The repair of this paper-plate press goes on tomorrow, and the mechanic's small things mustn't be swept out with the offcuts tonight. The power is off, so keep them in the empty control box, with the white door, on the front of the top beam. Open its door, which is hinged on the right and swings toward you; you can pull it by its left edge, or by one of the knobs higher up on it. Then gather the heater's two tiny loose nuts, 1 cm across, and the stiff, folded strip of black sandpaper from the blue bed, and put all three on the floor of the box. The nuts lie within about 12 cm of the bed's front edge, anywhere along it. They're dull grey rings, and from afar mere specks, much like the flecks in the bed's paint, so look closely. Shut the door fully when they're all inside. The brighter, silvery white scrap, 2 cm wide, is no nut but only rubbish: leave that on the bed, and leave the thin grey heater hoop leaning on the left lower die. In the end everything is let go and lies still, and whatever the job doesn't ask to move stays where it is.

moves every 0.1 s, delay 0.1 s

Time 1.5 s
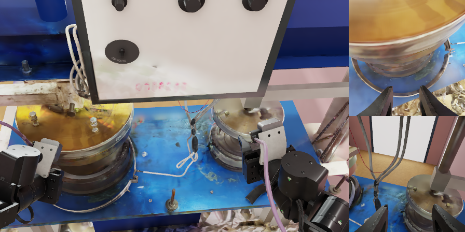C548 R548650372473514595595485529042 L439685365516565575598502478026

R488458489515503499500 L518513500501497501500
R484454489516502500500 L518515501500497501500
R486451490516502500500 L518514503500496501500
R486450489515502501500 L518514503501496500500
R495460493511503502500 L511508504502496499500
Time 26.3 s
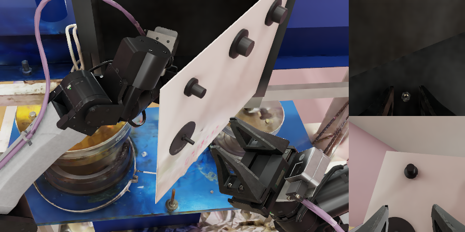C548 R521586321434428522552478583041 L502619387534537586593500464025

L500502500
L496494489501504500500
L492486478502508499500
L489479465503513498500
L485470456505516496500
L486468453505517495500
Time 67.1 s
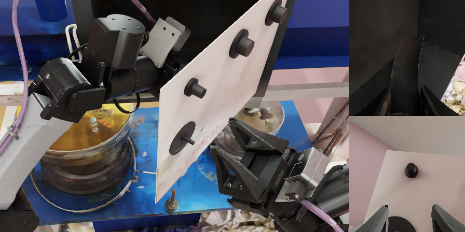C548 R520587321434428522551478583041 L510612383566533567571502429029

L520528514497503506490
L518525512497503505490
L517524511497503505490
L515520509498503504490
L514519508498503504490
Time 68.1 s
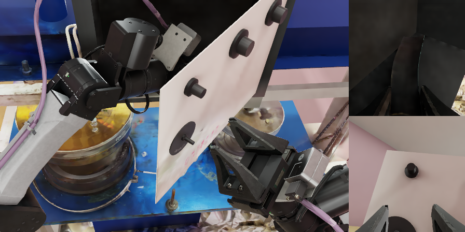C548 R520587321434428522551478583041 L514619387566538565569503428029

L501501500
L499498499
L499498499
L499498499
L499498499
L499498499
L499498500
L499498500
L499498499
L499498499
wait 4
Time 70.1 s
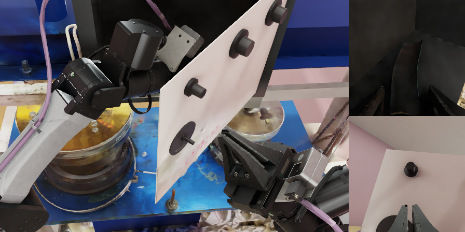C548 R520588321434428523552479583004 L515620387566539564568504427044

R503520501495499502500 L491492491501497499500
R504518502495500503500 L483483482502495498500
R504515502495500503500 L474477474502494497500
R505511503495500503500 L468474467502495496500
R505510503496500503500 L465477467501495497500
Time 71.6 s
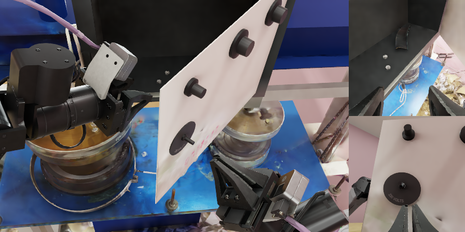C548 R520603322435431531551490585004 L489609360570531565568501426045

R500509504497499502500 L470502489501502497500
R498512503496499501500 L465509490501502498500
R498511502497499501500 L474506490501503499500
R499510503497499502500 L473505491502503498500
R498510503497499502500 L475506493502503499500
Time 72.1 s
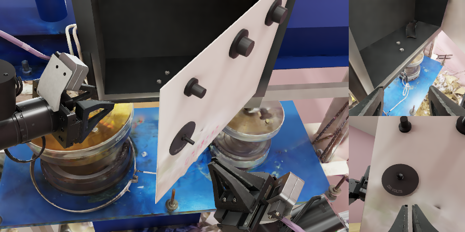C548 R520606323436431533551494586004 L475609355571526565568499427045

R497511503497499501500 L475512495501502500500
R497510502 L480508493501503500500
R497508502 L489507493501504500500
R497508501498500500500 L493507495500504501500
R496509502 L494509496500504501500
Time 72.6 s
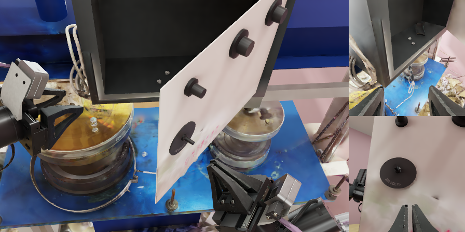C548 R520609324437431535551497586004 L463609352570521568570499428045

R496509501498499500500 L494510499499503502500
R495509501 L495510497499504502500
R496508501 L496508496499504501500
R496508501499500500500 L496509496499504501500
R496508500 L496510496499503501500
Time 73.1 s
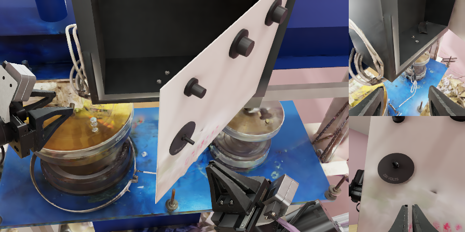C548 R519611325437431536550499586004 L459610352570520569570500429045

R496508500499500500500 L497509497499503502500
R496506500 L500508497498504502500
R497505500 L502508498498503502500
R497504500 L503507498498503501500
R497504499 L503506499498502501500
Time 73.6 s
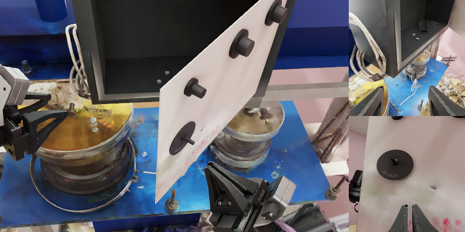C548 R519612325438431537551500586004 L457610351570520569570500429045

R496504499 L502506500
R496504499 L502506500
R497503499 L501506500
L501505501
L501504500
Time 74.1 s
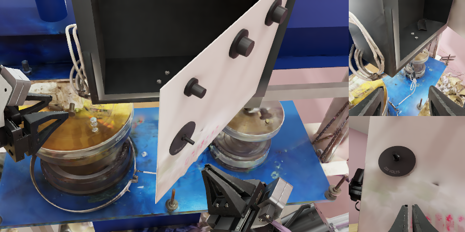C548 R518613325437432537551499586004 L457611351571521567569499428045

hold
hold
hold
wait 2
R495500504
R490500508500499500500
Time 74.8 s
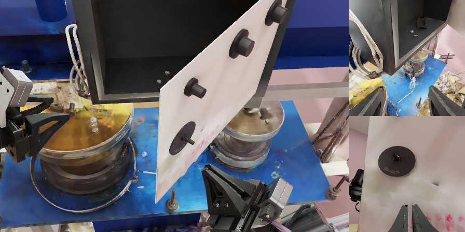C548 R518613325437432537551500586004 L458612351571522567569499427045

R482499514499502498500
R475498515498505496500
R473495517497509495500
R474493520495513494500
R477494527493517493500
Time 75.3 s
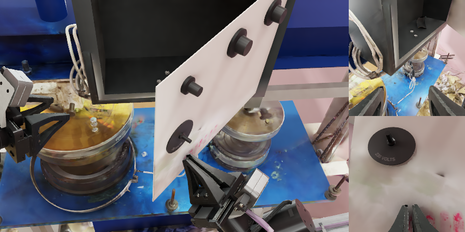C548 R510613330438435543556500583004 L458612351571522567569499427045

R476499532492520491500
R476502536491522489500
R478504537490523489500
R480504539489524489500
R481505539489524489500
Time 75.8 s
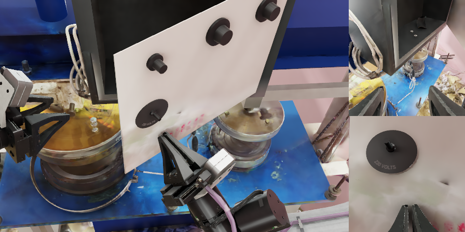C548 R500611340444443560572503569004 L458612351571522567569499427045

R481507540489524488500
R484507541489523488500
R486508542488523488500
R488508542487523488500
R490508543487524489500
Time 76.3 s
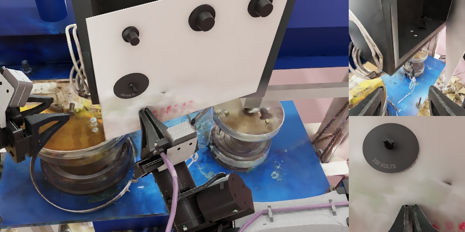C548 R492611353458456579587504549004 L458612351571522567569499427045

R492508543487524490500
R496509533490518491500
R499509530490516492500
R500508528491515492500
R500504528491515494500
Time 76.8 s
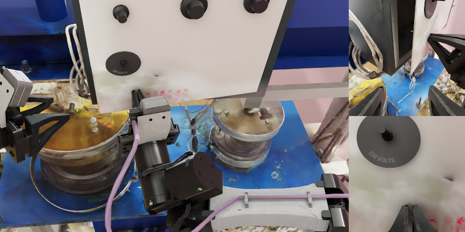C548 R488612364474469591596502529004 L458612351571522567569499427045

R501504524493513495500
R502504520495509496500
R502504519497506496500
R502504521497505496500
R501504522498505496500
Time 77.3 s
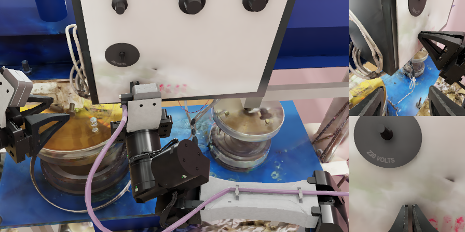C548 R487612369481474595598502520004 L458612351571522567569499427045

R501504523498504496500
R501504523499504497500
R501504523499504497500
R501504522499505496500
R501505522499505495500
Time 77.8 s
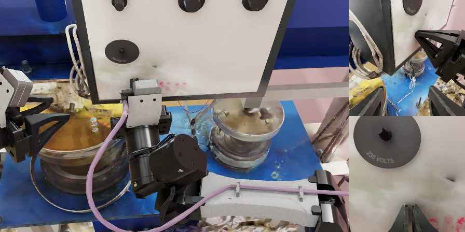C548 R487612371481475595598504521004 L458612351571522567569499427045

R502505522499505494500
R502505522499505494500
R502505522499505494500
R502505522499505493500
R502505522500505493500
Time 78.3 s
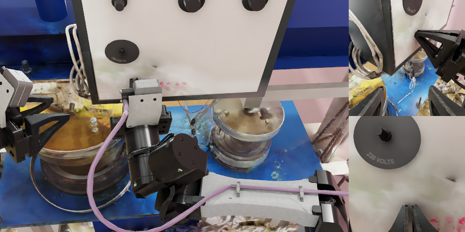C548 R487612371481475595598505521004 L458612351571522567569499427045

R502505522500505493500
R505505509500501493526
R507505499500497493526
R511505492499496495514
R514501493499498498500
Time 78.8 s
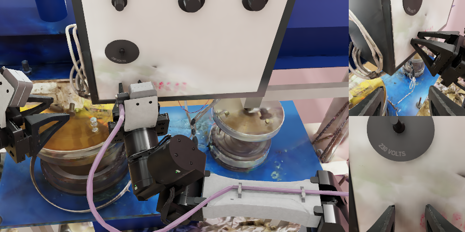C548 R487615370476476594597498524029 L458612351571522567569499427045

R511495488500496500500
R508495485500494500500
R505496482500493500500
R505495483500493501500
R504495486500494501500
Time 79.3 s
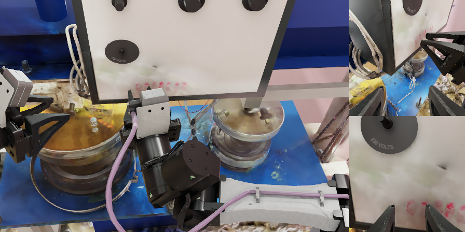C548 R490615367472477593596498528029 L458612351571522567569499427045

R503496488501495500500
R502496488501495500500
R502495487501494500500
R503494488501495501500
R503493491501496501500
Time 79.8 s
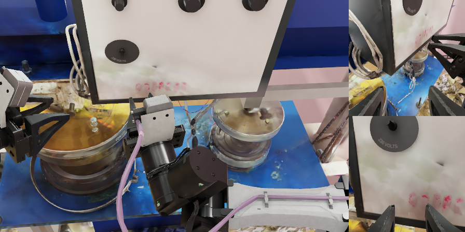C548 R491616363468478592595497532029 L458612351571522567569499427045

R502493494501497501500
R501494496501497501500
R501494496501497501500
R502494496501497501500
R502494496501497501500
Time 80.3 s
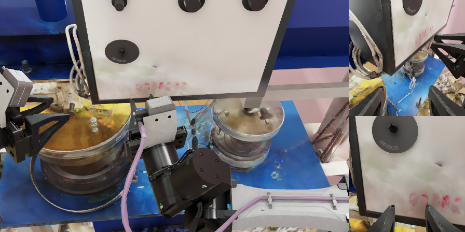C548 R491615362467478592594498534029 L458612351571522567569499427045

R501496497
R499498498
R498501499
R498501500
hold
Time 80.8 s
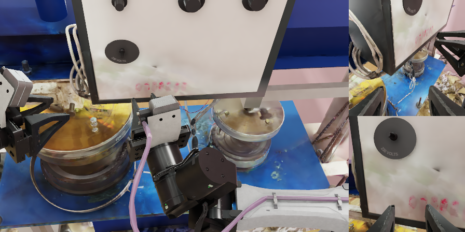C548 R492613361465476591593499536029 L458612351571522567569499427045

hold
hold
hold
hold
hold
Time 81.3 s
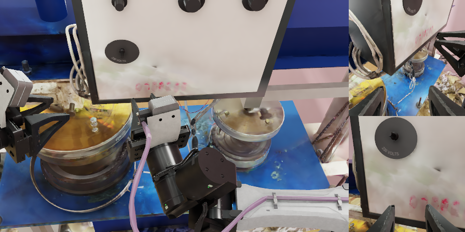C548 R491614361465477591593498536029 L458612351571522567569499427045

hold
hold
hold
hold
hold
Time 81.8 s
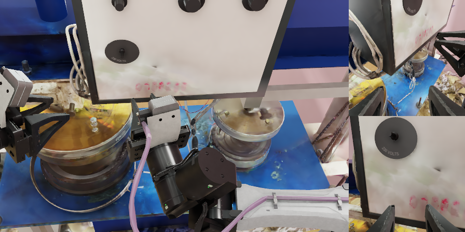C548 R491614361465477591593498536029 L458612351571522567569499427045

hold
hold
hold
hold
hold
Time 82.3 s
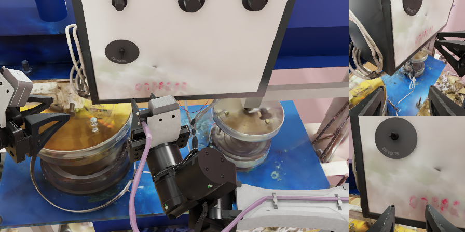C548 R491614361465477591593498536029 L458612351571522567569499427045

done
